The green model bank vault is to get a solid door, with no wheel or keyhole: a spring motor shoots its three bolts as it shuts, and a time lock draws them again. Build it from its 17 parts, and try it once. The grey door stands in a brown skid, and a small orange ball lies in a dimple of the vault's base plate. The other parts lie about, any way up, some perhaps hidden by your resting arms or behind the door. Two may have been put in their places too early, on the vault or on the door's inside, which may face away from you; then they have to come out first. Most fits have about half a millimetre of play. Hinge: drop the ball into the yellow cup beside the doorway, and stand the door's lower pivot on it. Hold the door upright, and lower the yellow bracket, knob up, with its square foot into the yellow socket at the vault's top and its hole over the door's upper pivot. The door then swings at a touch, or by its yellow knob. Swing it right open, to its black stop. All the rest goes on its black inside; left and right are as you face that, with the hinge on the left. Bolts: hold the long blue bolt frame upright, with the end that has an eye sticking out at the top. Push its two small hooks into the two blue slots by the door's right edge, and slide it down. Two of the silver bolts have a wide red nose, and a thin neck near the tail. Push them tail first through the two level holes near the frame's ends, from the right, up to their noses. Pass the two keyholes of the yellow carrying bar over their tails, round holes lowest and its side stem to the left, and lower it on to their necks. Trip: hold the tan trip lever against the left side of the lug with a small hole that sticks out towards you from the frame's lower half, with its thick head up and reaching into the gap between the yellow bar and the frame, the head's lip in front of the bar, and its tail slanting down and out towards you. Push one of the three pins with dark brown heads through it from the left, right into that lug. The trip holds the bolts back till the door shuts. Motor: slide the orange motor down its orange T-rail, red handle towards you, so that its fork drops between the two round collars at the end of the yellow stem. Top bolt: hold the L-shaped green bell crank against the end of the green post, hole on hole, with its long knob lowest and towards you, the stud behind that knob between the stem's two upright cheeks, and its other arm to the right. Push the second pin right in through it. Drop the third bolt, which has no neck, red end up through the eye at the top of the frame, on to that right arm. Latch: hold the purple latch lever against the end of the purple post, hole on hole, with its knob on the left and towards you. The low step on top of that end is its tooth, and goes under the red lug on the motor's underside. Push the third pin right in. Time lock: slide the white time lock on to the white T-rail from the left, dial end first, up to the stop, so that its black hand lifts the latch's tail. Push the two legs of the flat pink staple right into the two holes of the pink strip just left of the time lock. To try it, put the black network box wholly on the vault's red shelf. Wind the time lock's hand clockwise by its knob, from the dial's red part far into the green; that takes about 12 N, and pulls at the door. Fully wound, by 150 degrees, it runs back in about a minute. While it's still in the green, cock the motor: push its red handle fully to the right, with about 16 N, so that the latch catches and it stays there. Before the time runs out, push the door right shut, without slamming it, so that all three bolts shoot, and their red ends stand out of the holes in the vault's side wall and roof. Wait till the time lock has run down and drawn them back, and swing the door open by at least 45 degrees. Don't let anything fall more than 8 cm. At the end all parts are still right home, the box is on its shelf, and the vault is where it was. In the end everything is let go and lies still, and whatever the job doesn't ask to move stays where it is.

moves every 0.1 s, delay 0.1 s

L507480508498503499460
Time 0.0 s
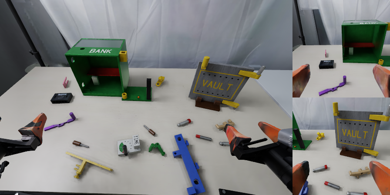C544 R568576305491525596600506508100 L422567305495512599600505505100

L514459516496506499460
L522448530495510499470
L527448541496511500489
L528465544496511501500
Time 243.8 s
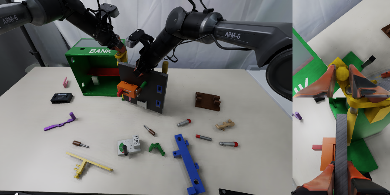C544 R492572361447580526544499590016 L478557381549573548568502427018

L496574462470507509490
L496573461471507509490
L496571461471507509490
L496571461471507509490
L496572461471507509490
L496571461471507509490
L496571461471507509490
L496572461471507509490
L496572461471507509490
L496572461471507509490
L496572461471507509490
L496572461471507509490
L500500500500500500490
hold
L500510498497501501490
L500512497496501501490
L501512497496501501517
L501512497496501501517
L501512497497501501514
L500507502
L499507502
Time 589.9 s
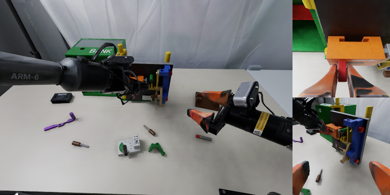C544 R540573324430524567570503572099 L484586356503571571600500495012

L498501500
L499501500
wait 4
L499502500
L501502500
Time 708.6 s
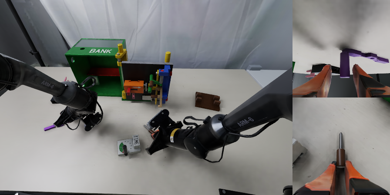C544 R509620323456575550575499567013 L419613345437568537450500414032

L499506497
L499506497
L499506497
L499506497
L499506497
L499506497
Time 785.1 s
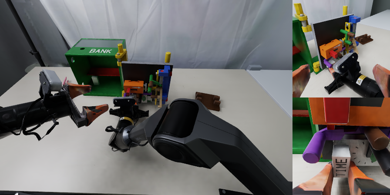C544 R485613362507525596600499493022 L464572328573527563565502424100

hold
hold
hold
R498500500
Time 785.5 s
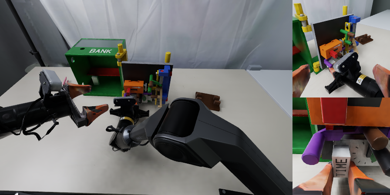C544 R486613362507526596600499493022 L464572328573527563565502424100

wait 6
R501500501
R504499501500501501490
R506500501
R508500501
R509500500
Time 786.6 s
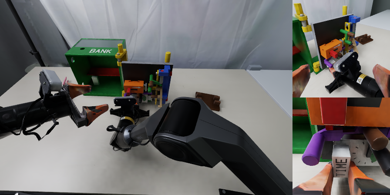C544 R486613362506526596600499494022 L464572328573527563565502424100

R511500500
R511500501
R511500501
R510500501
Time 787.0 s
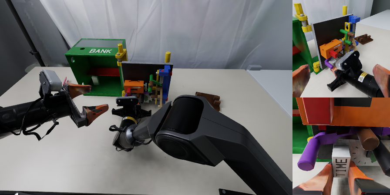C544 R488613362506526596600499494022 L464572328573527563565502424100

R511500501
R511500501501503501490
R510499502501504500490
R509499502501504500490
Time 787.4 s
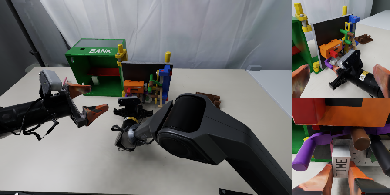C544 R489613362506526596600500494022 L464572328573527563565502424100

R508499502501503500490
R505499501
R502500499501501501490
R500500499
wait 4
R505499501
R509498503
R509499503
R511499504501502500490
R513499505501503500490
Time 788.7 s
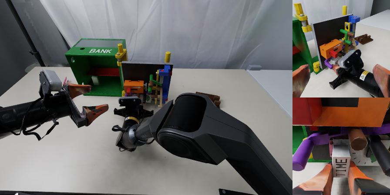C544 R490613362505526597600501494022 L464572328573527563565502424100

R514499505501504500490
R515498505501504499490
R515498505501504499490
R515498505501504499490
R512499504501503500490
R509499503
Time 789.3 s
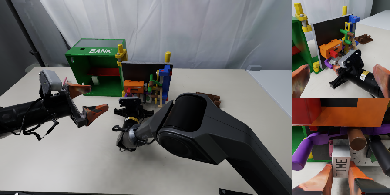C544 R490613362505525597600501495022 L464572328573527563565502424100

R505499502500502500490
R505499502
R505499502
R505499502
R505499502
R505499502
R504499502
R504499502
R504499502
R504499502
R504499502
R504499502
R504499502
R505499502
R504499502
R502499501500501500514
R500500500500500500512
R501500500500500500510
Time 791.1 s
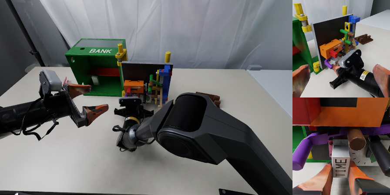C544 R491612362507524597600501493033 L464572328573527563565502424100

R496503498
R495503498
R496503497
R496503497
R496503498
R495503498
R495503497
R496503497
R495503498
R496503498
R496503497
R495503497
R496503497
R496503498
R495503498
R495503497
R496503497
R496503498
R496503498
R496503497
R496503497
R496503498
R496503498
R495503497
R496503497
R496503498
R495503498
R496503497
R496503497
R496503498
R495503498
R496503498
R494502492 L488507506499495501500
R492500486 L475514512497490501500
R490499481 L466520517496486502500
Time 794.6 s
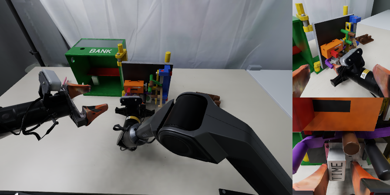C544 R491612362507524597600501493033 L463572329572527565567502425100

R490501481 L473518513496489501500
R497501474498498497540 L472520513496489502500
R502501468497497495540 L468522514496488502500
R503501463496496494540 L463525516495486502500
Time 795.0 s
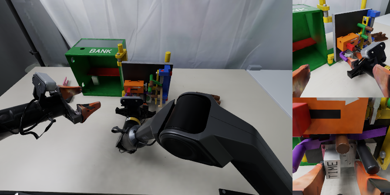C544 R494610359511523597599501488057 L453577334563529572576500435100

R495504469496494496533 L472520512496489502500
R490508470494490494520 L472520512496489502500
R486512471493486491507 L468522513495487502500
R482514469491482489500 L463525516495485502500
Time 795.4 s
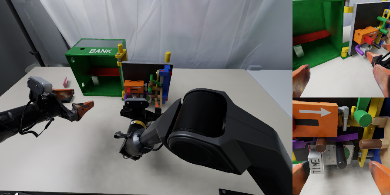C544 R501606353515522596599496485098 L444583339552532579583499445100

R478515473491483491500 L471520512496489502500
R476514472491482491500 L470519513496489502500
R476513471490480491500 L467519515496488502500
R474512467489478491500 L462522518496486502500
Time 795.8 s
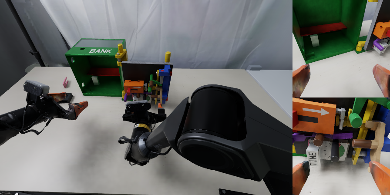C544 R502605349511523597599487492099 L434589343541536584590498457100

R473514471490480493500 L471518513497489502500
R467504472492479497500 L471518513496489502500
R463494472494477501500 L468519514496488502500
R460486471494476503500 L462522517495486503500
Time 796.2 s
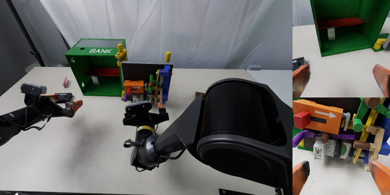C544 R500600344499525597598483506099 L423595348528540587595497470100

R463493473494479502500 L470518512496489502500
R464494470494479502500 L470519512496489502500
R466492467494477502500 L467520513496488502500
R465488464495475503500 L462523516495486502500
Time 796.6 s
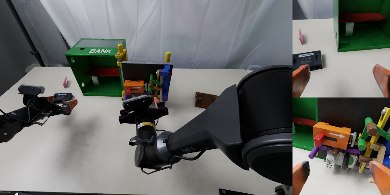C544 R496590341486523596598488518099 L413600353516543589599498483100

R467494468495478502500 L471518512496489502500
R472497467495480500500 L471518511496489502500
R476498465496480499500 L468520512495488502500
R479495463497479499500 L463523515495486502500
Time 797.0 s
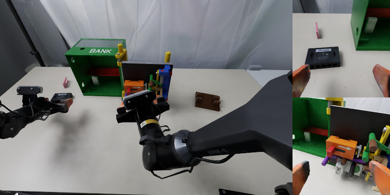C544 R495582337473519594596493529099 L403605358503546589600499497100

R478501467497481498500 L471518511496489501500
R484498481498485500500 L483512505497494501500
R490494493499489502500 L493507500498498501500
R496488502500491504500 L497505499
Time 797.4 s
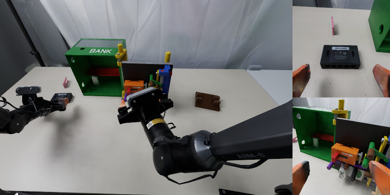C544 R495575336465514593593496535099 L396609361495548587600500506100

R494494500499491502500 L498504499
R493492500500490502500 L498504499
R493488501501489503500 L498504499
R495483503503488504500 L498504499
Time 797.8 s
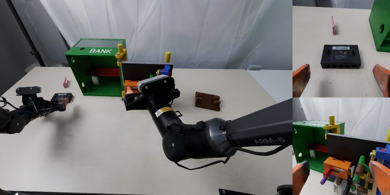C544 R500568341465506594594501535099 L396609361495549587600500506100

R490491498501489502500 L498504499
R491491497501489502500 L498504499
R494488497502488502500 L499503499
R498483500503488503500 L499502499
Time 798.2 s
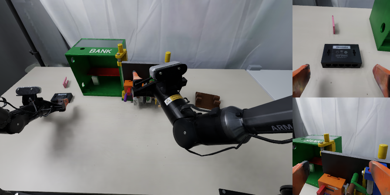C544 R506557346463494593592507537099 L396610360495549587600500506100

R492492496501489500500
R496495495501488498500
R502496496502487496500
R504497496502487496500
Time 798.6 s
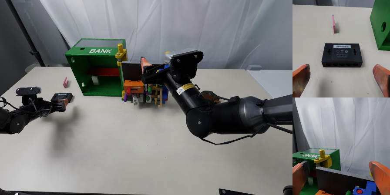C544 R513547349460484590591508541099 L396610360495549587600500506100

R508504493501484492500
R513513490500483489500
R504519489497485489500
R502527484494485488500
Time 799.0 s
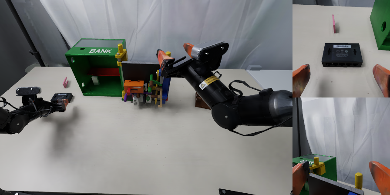C544 R522543350453478586587503549099 L396610360494550587600501506100

R507533481492485486500
R504532484492488488500
R502537480489488487500
R505541477487488487500
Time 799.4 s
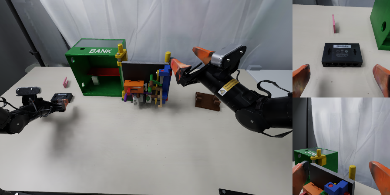C544 R530546346444482581582497557099 L396610360494550587600501506100

R506543477486489487500
R504547474484489487500
R504548472483490487500
R505549471483491487500
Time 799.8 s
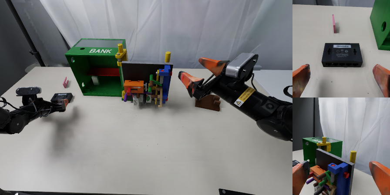C544 R537555338436495577577496564099 L396610360494550587600501506100

R500542476485492489500
R499539479486493490500
R499537481486495491500
R499536482487496491500
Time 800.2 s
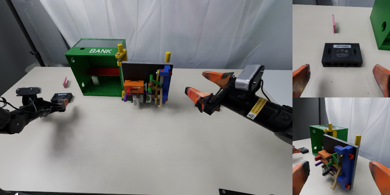C544 R539561332432505573573498568099 L396610360494550587600501506100

R498534484488496492500
R498531487489497492500
R498528489490497493500
R497526490490497493500
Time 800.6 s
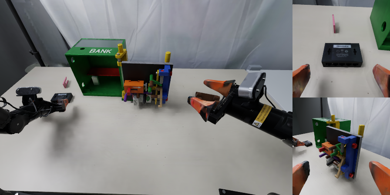C544 R540565328431512571572500570099 L396610360494550587600501506100

R498526490491497493500
R498526490491497493500
R498526490491497493500
R497523492492497493500
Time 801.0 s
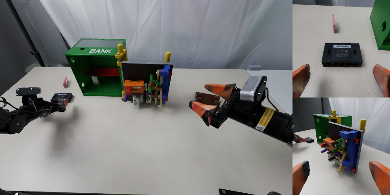C544 R541568326430515570571501570099 L396610360494550587600501506100

R496521494493498494500
R496519495493498494500
R496519496494498495500
R496519497494499495500
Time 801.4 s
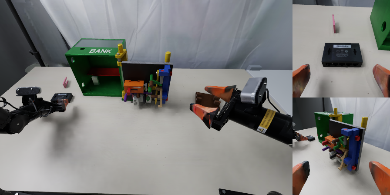C544 R541568325430517569570502571099 L396610360494550587600501506100

R496519497494499494500
R496519497494499494500
R496519498494499494500
R496519498494498494500
R497519498494499494500
R497519498494499494500
R496519498494498494500
R496519498494498494500
R496519498494499494500
R497519498494499494500 L501504508
R496519498494498494500 L501508516
